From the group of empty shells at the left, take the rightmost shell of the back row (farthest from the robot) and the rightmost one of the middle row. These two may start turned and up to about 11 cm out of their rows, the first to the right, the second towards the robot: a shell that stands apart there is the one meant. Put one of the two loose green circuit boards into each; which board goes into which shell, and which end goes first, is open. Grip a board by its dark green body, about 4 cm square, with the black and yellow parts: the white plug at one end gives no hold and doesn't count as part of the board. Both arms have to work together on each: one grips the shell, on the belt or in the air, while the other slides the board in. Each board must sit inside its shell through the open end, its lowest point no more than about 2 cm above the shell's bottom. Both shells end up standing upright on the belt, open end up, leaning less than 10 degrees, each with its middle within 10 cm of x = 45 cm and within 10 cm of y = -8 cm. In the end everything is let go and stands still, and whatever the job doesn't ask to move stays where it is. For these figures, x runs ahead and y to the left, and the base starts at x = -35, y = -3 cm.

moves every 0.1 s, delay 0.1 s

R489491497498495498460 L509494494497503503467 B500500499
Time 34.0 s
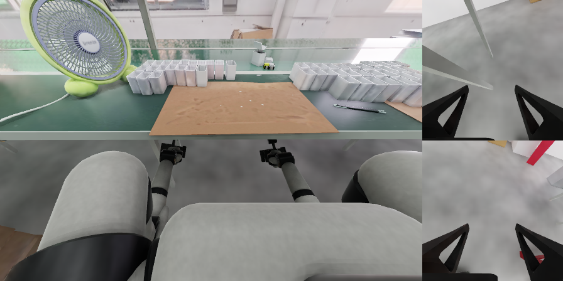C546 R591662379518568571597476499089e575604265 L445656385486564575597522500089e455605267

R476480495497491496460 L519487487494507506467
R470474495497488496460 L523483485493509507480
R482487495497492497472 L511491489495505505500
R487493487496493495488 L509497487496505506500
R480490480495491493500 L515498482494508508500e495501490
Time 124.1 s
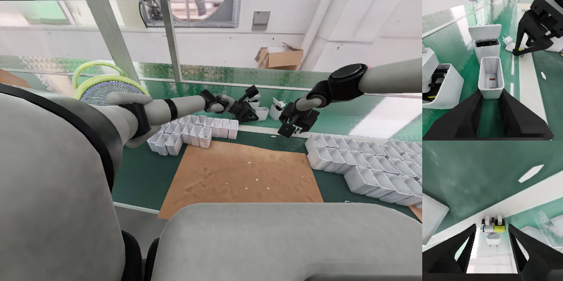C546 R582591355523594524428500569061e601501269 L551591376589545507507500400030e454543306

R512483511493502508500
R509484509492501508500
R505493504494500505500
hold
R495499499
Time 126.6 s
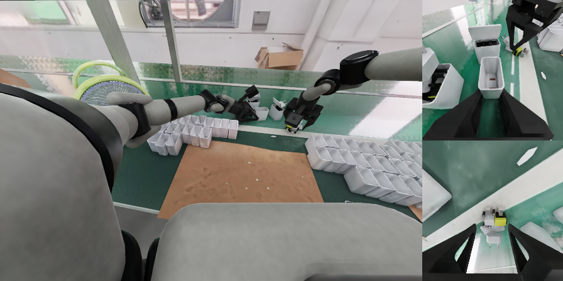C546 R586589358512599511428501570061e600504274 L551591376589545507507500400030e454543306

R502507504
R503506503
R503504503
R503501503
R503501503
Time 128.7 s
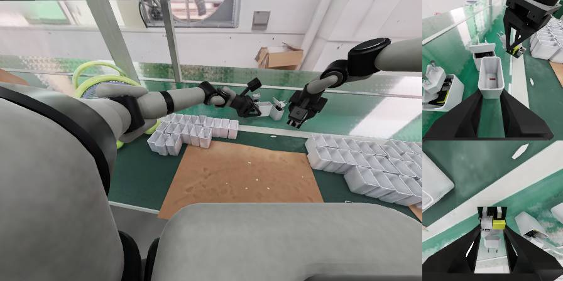C546 R586579361514597519424498565041e600501271 L551581374589545505507498400030e452537305

R499457516514488496490 L485470496488502501490
R493462518513488496490 L485475494485502501490
R490464520513489496490 L484480494484502502490
R491477512508492497490 L488487498490501501490
R486480512508492497490 L489489498491501500490e499496500
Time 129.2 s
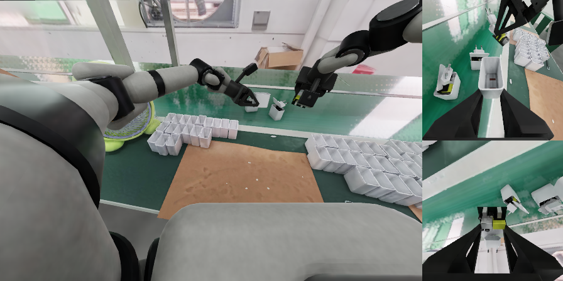C546 R585562369515589543413491549041e600497266 L545570371588547491504475403030e450529304

R480479517510490496490 L487491494487502501490e500496500
R480480515509492498490e500500503 L489492497490502501490
R477480516509492498490e500500504 L490496496490502501490
R474483517510492497490 L491495493488502500490
R479491514508493497490 L492493495490502500490
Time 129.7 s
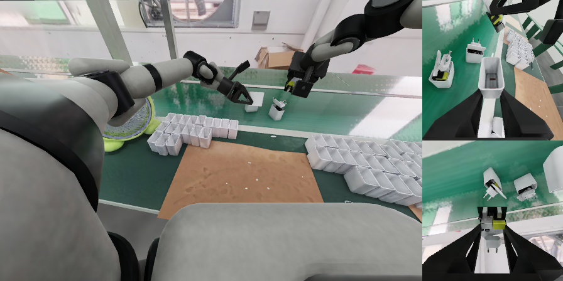C546 R576551377512579560407489534041e599496267 L538568369586546479502456410030e451528305

R470493512507492497490 L493495495490502500490
R468491513509491497490 L494497494489502501490
R468492512508491497490 L495498495489502501490
R467493510508492497490 L497499496489502501490
R465494510510492497490 L498499496489502501490
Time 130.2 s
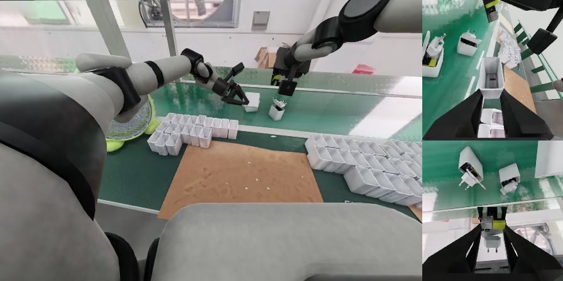C546 R563547384508569572403490520041e597496270 L534568366586541468500438422030e454526306

R466498506508491497490 L499499496491503501490
R469503501505494497490 L502498498495502500490
R474505499503497499490 L504497498498501500490
R475506498502497499490 L504498498498501500490
R481505499502498498490 L502498499
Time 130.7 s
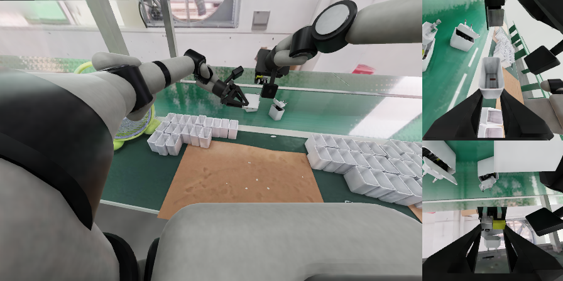C546 R547546385501560580401491508041e594496274 L534569364584537461498429430030e459526307

R488504499 L502498500
R492506496 L501498500
R495507495e504504502 L501498500
R497508495e504504501 L500498500
R499507496 L500498500
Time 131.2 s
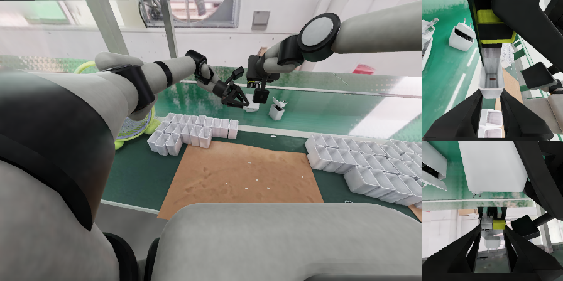C546 R540550383500560580400493505041e593497276 L534569364584536460498428431030e460526307

R502501498 L500498500
R501502496 L500498501
R500502496 L500498501
R503502498
R504499501 L500498500
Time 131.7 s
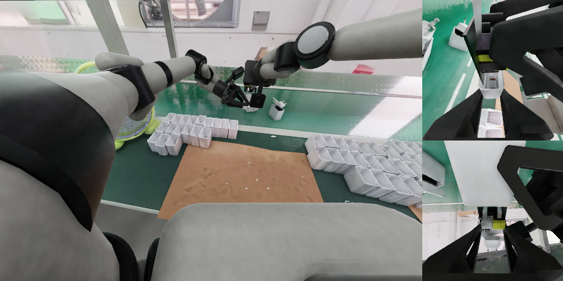C546 R538552381500560580400492505041e594498276 L534569364584536460498428431030e460526307

R505498501 L500498500
R505498501 L500498500
R505498501 L500498500
R504498501
R504498501
R503498501
R503498501
R503498501
R502498501
R501498501
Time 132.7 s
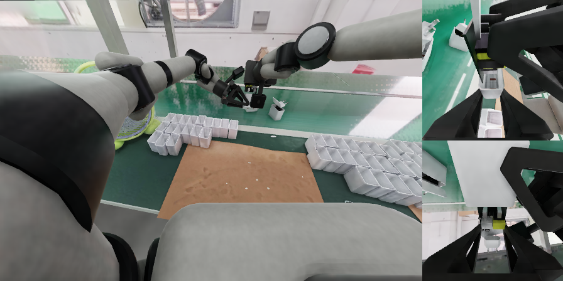C546 R539552382501560580400493506041e594498276 L534569364584536460498428430030e460526307

R501499500
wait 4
R501501500
R501503499
R501504497
R499505496
R498505495
R498505494
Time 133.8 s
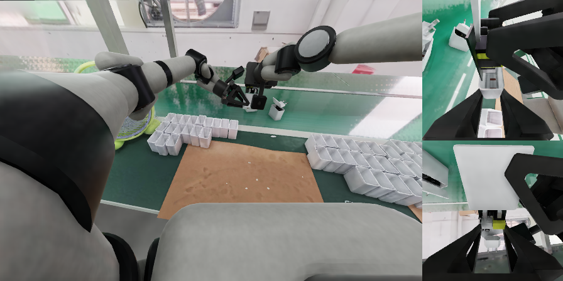C546 R540553381501559581400493507041e595498275 L534569364584536460498428430030e460526307

R500504495
R500504496
R500504496
R499505495
R499505495
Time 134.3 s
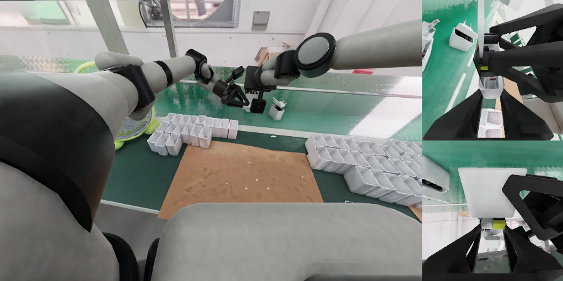C546 R539555379501559581400493506041e595498275 L534569364584536460498428430030e460526307

R500504495
R499504495
R500504496
R499505495
R499505495
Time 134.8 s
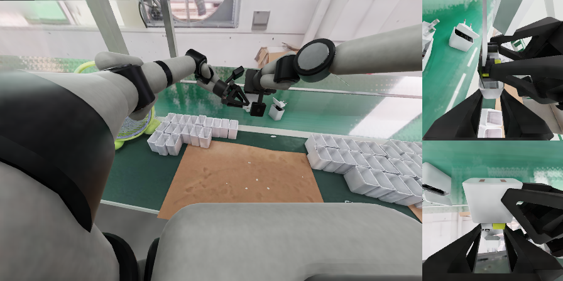C546 R539557377501559581400493506041e596498274 L534569364584536460498428430030e460526307

R499505495
R500504495
R500505495
R500505496
R499506495
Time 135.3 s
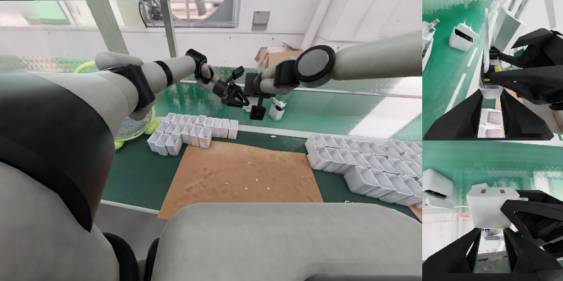C546 R539559375501559581400493506041e596498273 L534569364584536460498428430030e460526307

R499507494
R499507495
R499507496
R499507496
R499507496
R499507496
R499506496
R499506497
R500500500500500500490
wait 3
R500500500500500500514
R500500501500500500510
